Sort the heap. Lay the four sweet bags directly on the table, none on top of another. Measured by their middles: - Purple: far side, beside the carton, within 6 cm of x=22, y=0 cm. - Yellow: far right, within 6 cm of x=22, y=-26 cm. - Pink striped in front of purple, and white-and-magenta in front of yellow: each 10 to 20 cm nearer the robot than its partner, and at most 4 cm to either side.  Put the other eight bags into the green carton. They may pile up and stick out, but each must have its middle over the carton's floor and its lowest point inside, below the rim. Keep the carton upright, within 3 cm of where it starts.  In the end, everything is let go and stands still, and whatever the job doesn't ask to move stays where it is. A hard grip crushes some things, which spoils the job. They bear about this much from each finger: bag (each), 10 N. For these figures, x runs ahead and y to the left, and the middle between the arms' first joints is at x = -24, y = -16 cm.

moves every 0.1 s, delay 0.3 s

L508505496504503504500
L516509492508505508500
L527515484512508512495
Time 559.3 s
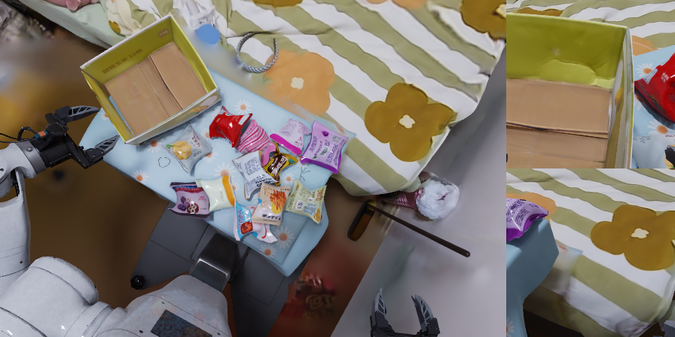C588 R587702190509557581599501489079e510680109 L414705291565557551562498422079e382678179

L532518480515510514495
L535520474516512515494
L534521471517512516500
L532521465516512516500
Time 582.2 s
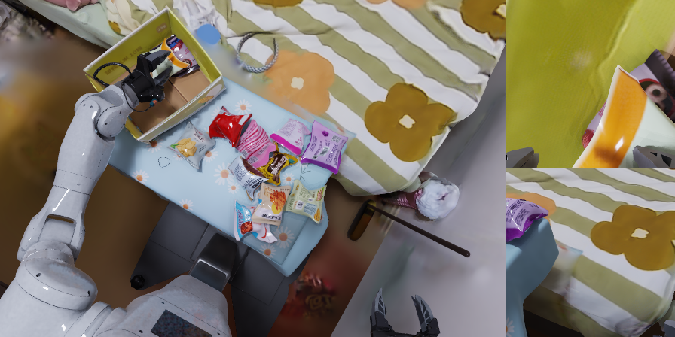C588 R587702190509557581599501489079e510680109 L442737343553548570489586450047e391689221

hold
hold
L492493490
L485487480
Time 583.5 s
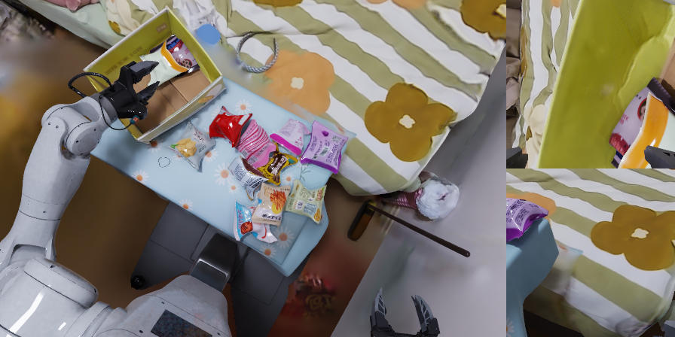C588 R587702190509557581599501489079e510680109 L444715322556556561471582451065e377681209

L543503446497520515500
L543507447497520515500
L544507447497520514500
L543509448497520514500
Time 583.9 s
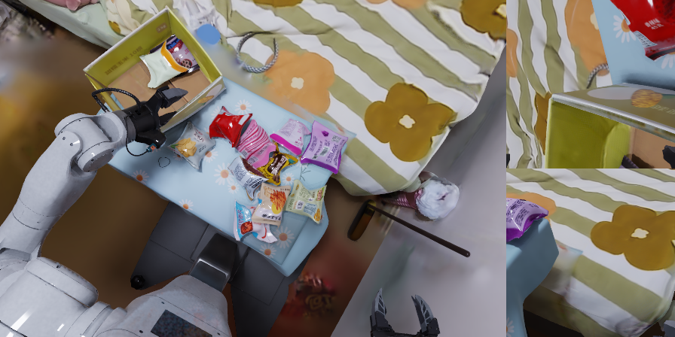C588 R587702190509557581599501489079e510680109 L460714301556571543442570458078e373677214

L544508447497520513500
L544508448498520513500
L545508448498520513500
L545508447497520513500e550516540
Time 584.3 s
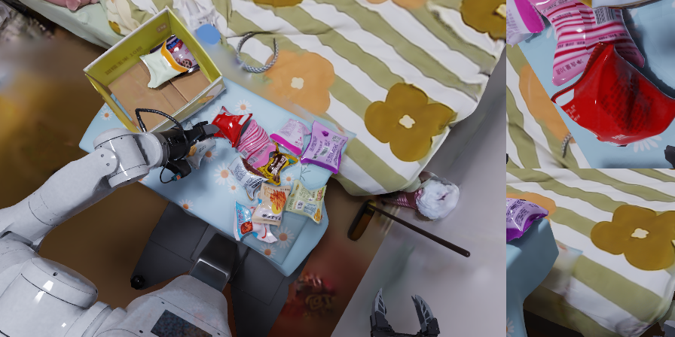C588 R587702190509557581599501489079e510680109 L474718283550583526422556472078e375676225

L544509448497520514500e554506547
L542510449497520515500
L542510448497520514500
L538511454499521515500
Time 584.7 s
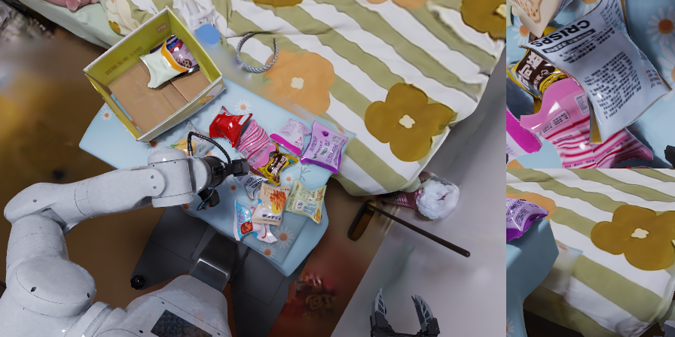C588 R587702190509557581599501489079e510680109 L492722260535593509407535495078e396681243

L537511454500521515500e585461543
L521507476501512509500e553474522
L505503498502504504500
L498502502
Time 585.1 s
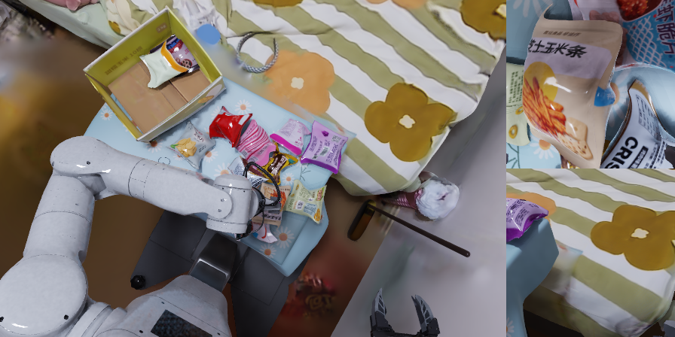C588 R587702190509557581599501489079e510680109 L510726238517598495404517521078e419673263

hold
L498501499
L498501499
hold
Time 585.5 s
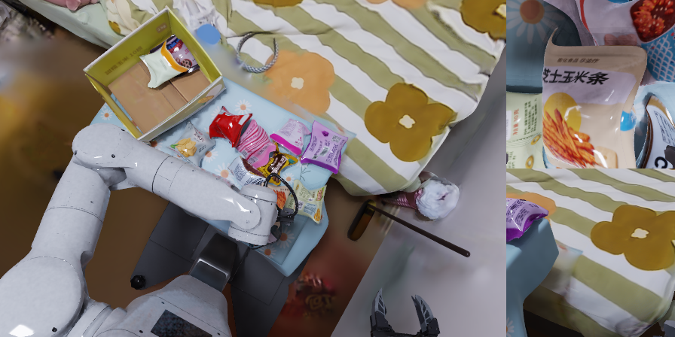C588 R587702190509557581599501489079e510680109 L512727237514599497404514524078e429668267

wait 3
L501514498
L503529496
L503541494
L503544494e508502498
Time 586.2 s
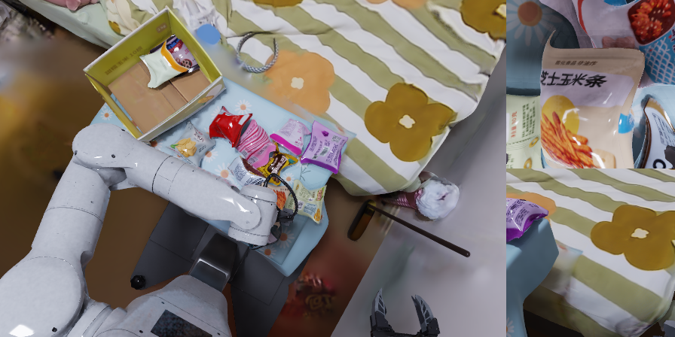C588 R587702190509557581599501489079e510680109 L512728237514599497404514524078e429669266

L502537495e509497501
L501527500
L503520500
L502518499
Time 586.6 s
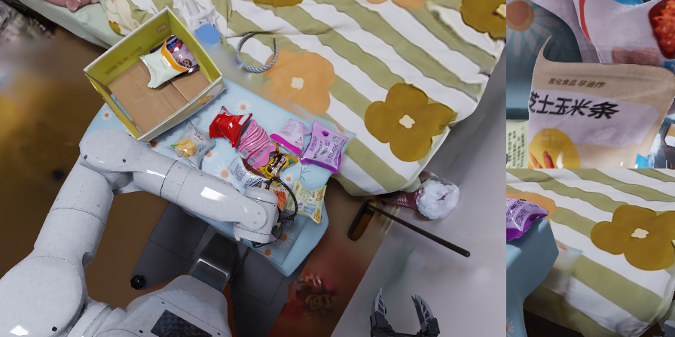C588 R587702190509557581599501489079e510680109 L513744235513599496404514524078e430671265

L500511498499500501495e504499500
L500504498499500501495e503497502
L501500500500500500494
L501500500500500500494
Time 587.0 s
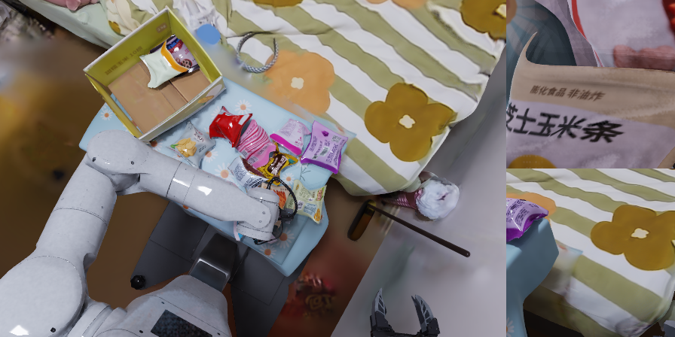C588 R587702190509557581599501489079e510680109 L514750235513599496404513524078e432671264

L501500500500500500494
L501500500500500500494
L500500500500500500495
L500500500500500500495
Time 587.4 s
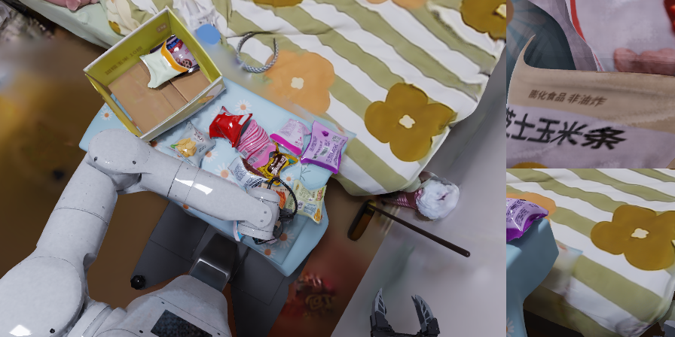C588 R587702190509557581599501489079e510680109 L514750235512599496404513524073e433670265

L500491500500500500507
L500481500
L502469500
L502462501
L503475501e502483511
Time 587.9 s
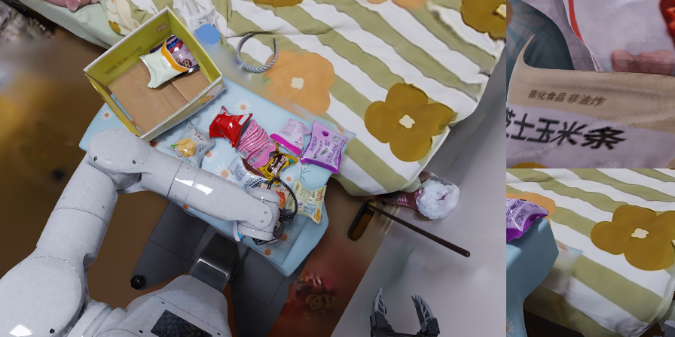C588 R587702190509557581599501489079e510680109 L513747235511599496404512524072e433669266

L503490502e502488507
L499499502
hold
hold
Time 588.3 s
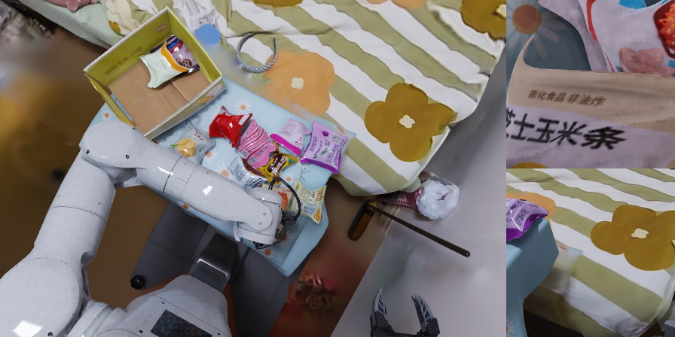C588 R587702190509557581599501489079e510680109 L514738235512599496404513524072e433665268

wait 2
L499486501
L499472501
L492460511500504498500
L481457520500507498500e477462520
L467466534501509499500e460457520
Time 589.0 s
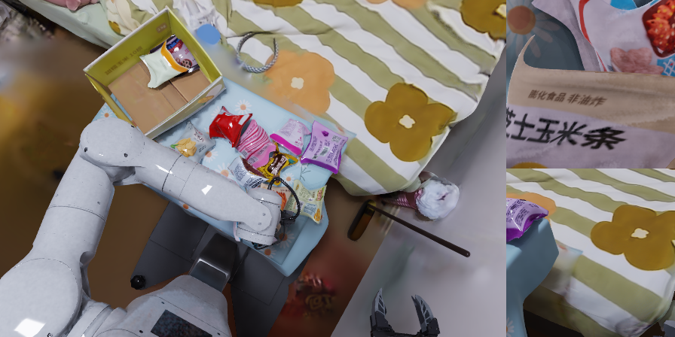C588 R587702190509557581599501489079e510680109 L513735235511599495404512524072e432662270

L459477542502513499500
L453484543501513500500
L454484541501513500500
L455483542501513499500
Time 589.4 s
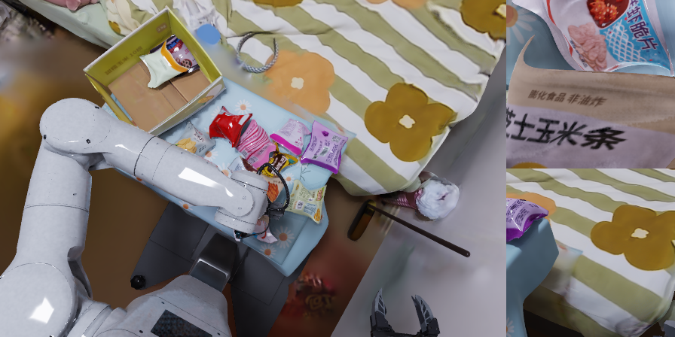C588 R587702190509557581599501489079e510680109 L503721244512599494408513536072e421650275

L455484542500512499500
L455484542500512499500
L455484542501512499500
L454484543501512500500
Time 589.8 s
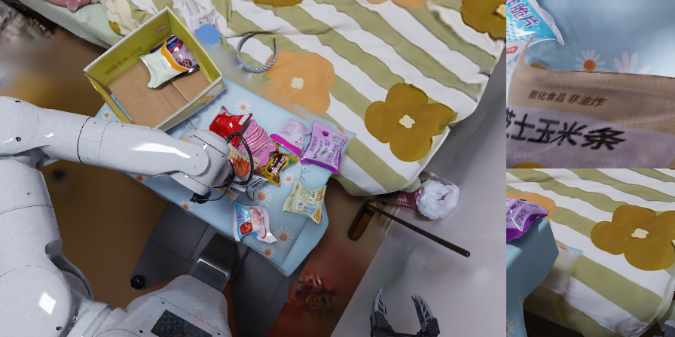C588 R587702190509557581599501489079e510680109 L483715260510599492417513554072e398641273

L454484544501512500500
L479491528500509498500
L467490529500507501500e508406494
L451487539501510502500e517395487
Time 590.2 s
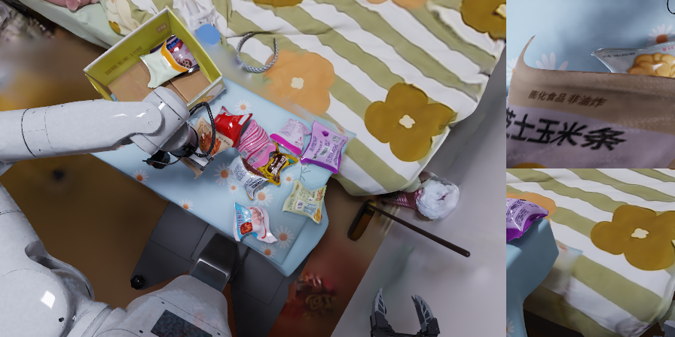C588 R587702190509557581599501489079e510680109 L463708278509599490431514571072e383630266

L429484556502510503500e516399479
L411481567502510504500e508420475
L400481572501509505500e501444476
L395483572500508505500e503458482
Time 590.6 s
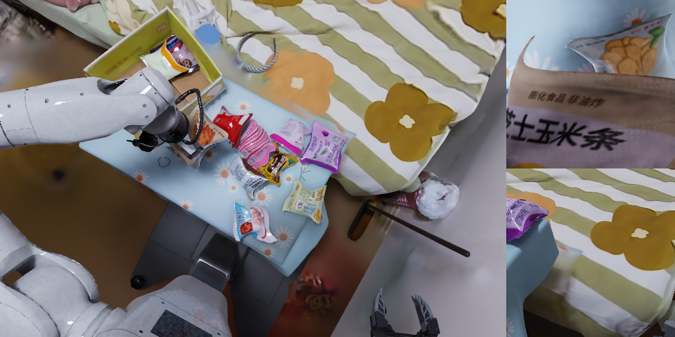C588 R587702190509557581599501489079e510680109 L460708284512599488440516578072e384612265

L405504561499507506500e510476495
L419525548499506506500e517493507
L448544525499502505500
L479554504498499503500
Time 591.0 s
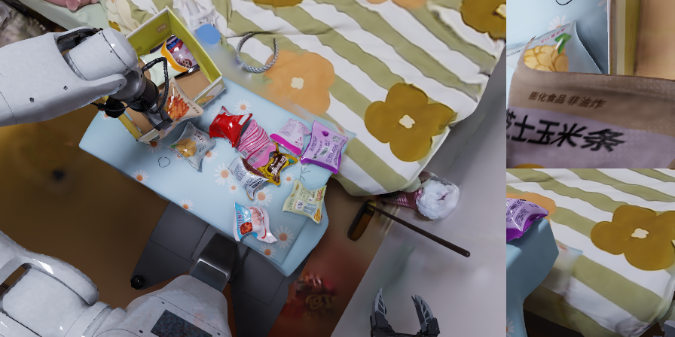C588 R587702190509557581599501489079e510680109 L442706301511599490447515583072e386600262

L498555497
L499555499
L499551498
L499546497
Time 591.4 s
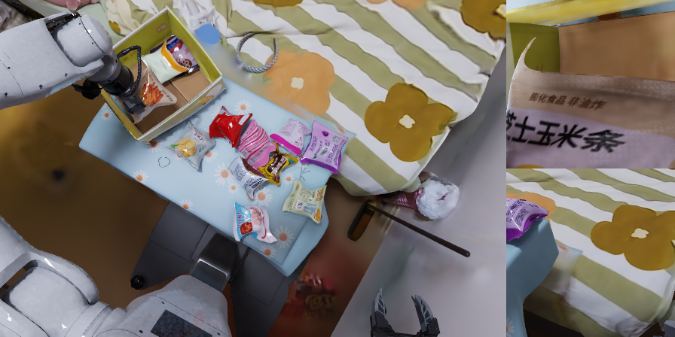C588 R587702190509557581599501489079e510680109 L426725311507599489449513585072e392605268

L500536498
L500528499
L500515500500500501514
L500505500500500501507
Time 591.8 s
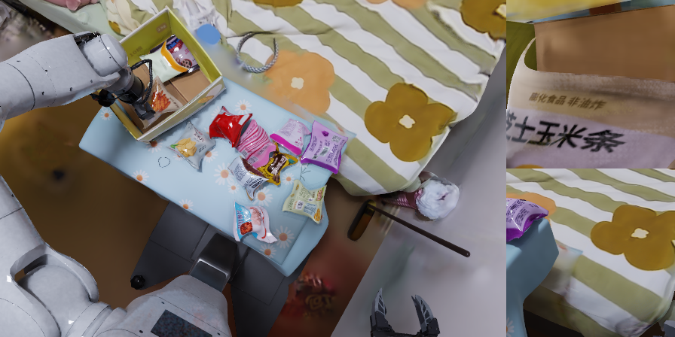C588 R587702190509557581599501489079e510680109 L425743310506599488449513585072e397615273

L501501500500500500505
hold
hold
hold
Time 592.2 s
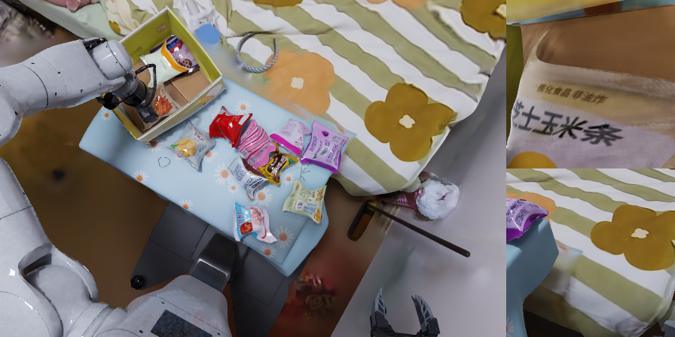C588 R587702190509557581599501489079e510680109 L425746310506599488449513585078e399618274

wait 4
L499485501
L498470503
L499452505
L500442503
L511443496499492500500
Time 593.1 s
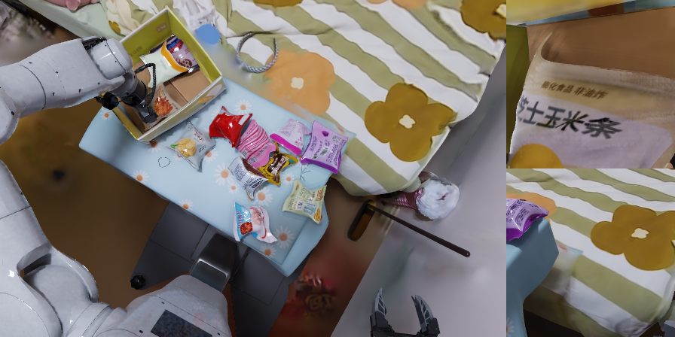C588 R587702190509557581599501489079e510680109 L425741310506599488449513585078e397615273

L521450489498484501500
L530471482497479501500
L535488480496477501500e513486501
L534499476494476503500e530482507
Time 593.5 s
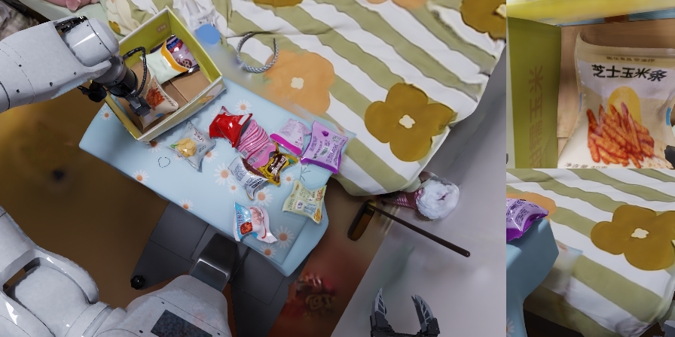C588 R587702190509557581599501489079e510680109 L427722309505599487441514579078e393605268

L530502478495475505500
L529505476494475505500
L528506475494476506500
L528507476494476506500
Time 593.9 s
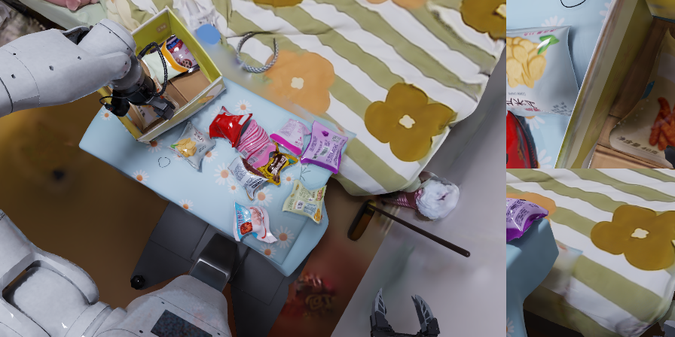C588 R587702190509557581599501489079e510680109 L442717301510598483416517552078e398599268

L529507476494476506500
L528509476493475506500
L529510476493476506500
L531512476493476506500
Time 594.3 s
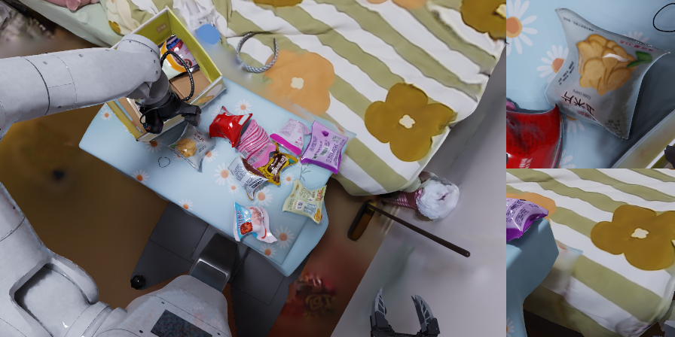C588 R587702190509557581599501489079e510680109 L458719291512597478402514510078e414594270

L532512476493476506500e517513506
L532513476493476507500e513516507
L535512476493476506500
L535512476493477506500
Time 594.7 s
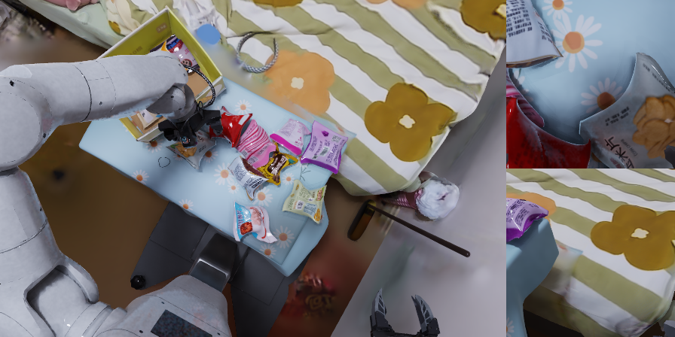C588 R587702190509557581599501489079e510680109 L469723283513596473403506476078e425595272

L533512477493477507500
L533512477493476507500
L534512477493476507500e511524506
L520508486496487504500e503517505
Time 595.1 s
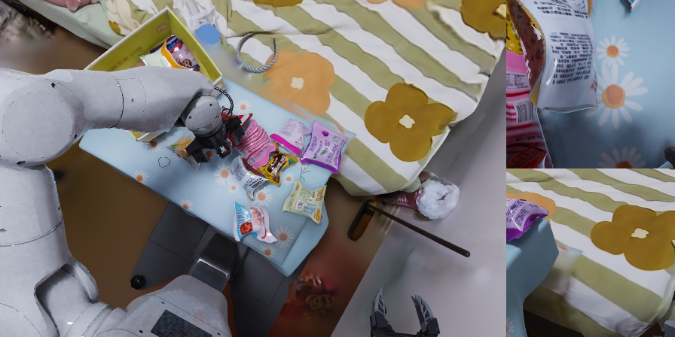C588 R587702190509557581599501489079e510680109 L485728273515594468421491439078e432602274

L508502493498497500500
hold
hold
hold
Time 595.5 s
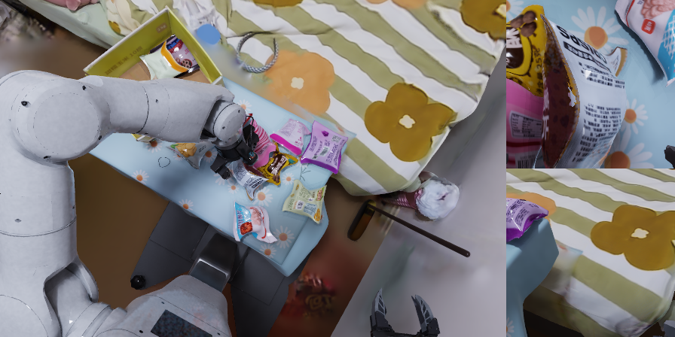C588 R587702190509557581599501489079e510680109 L493731267516593466436483425078e437608276

L502512496
L504524492
L505533487
L506535486
L504529488e506527503
L503522490e502522502
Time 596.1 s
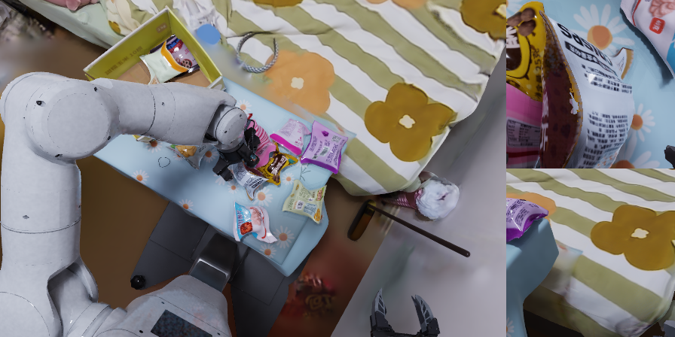C588 R587702190509557581599501489079e510680109 L495737265516593466437483425078e438612277

L504517494
L503515495
L501509497500500501495
L500503499500500500495
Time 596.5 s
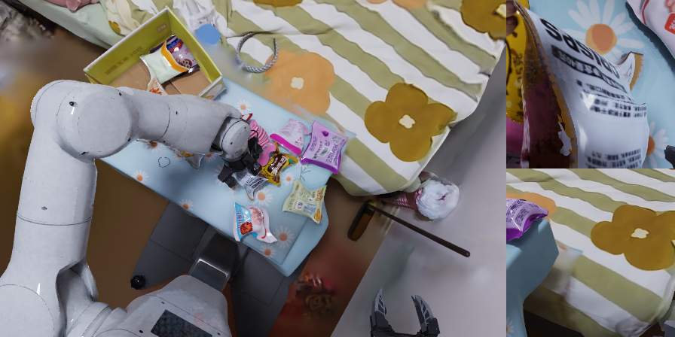C588 R587702190509557581599501489079e510680109 L497748261516592465437483425078e441622277

L501500500500500500494
L500500500500500500494
L500500500500500500494
L500500500500500500494
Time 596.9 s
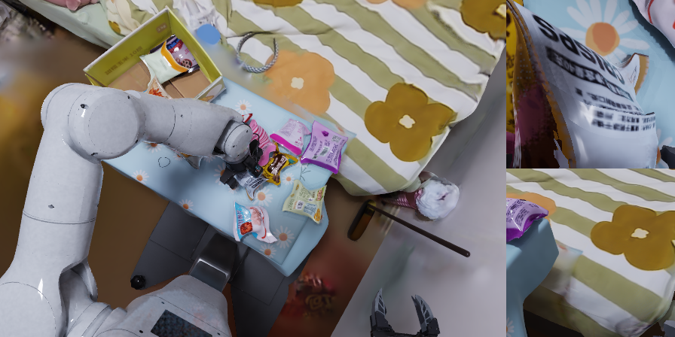C588 R587702190509557581599501489079e510680109 L497751260516593465437482424073e443624277

L500500500500500500494
L500500500500500500494
L500500500500500500494
L500500500500500500494
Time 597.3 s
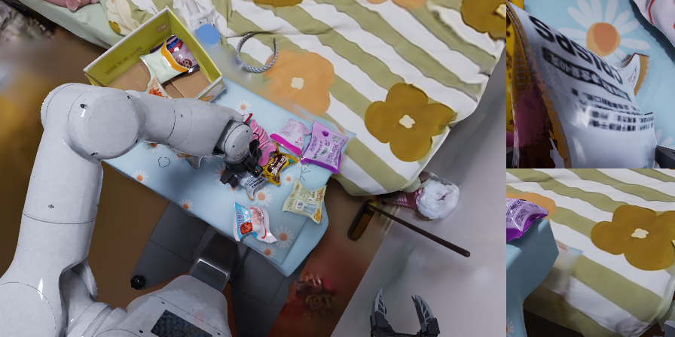C588 R587702190509557581599501489079e510680109 L497751260516593466437482424065e443624277

L500500500500500500494
L500500500500500500494
L500500500500500500494
L500500500500500500494
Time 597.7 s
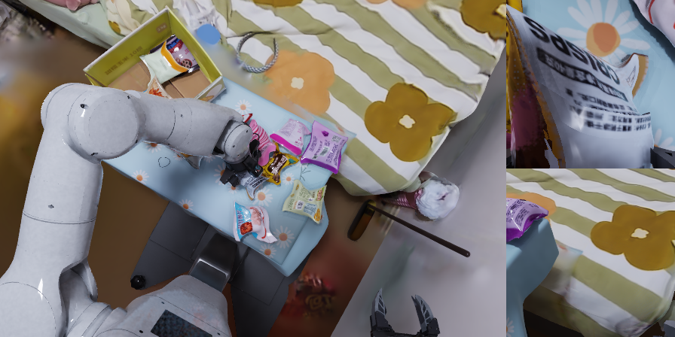C588 R587702190509557581599501489079e510680109 L497751260516593465437482424059e443624277

L500500500500500500495
L500500500500500500495
L500491500500500500507
L500481500
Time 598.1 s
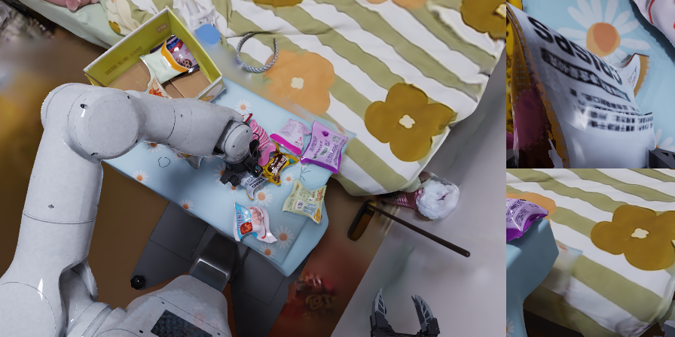C588 R587702190509557581599501489079e510680109 L497751260516593465437482424057e442623277

L501469501
L502462501
L502474502e486485501
L502490502e490497502
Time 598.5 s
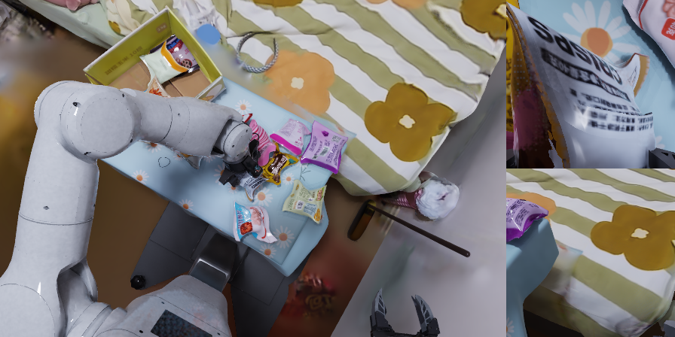C588 R587702190509557581599501489079e510680109 L496745260515593465437482424057e441620277

hold
hold
hold
hold
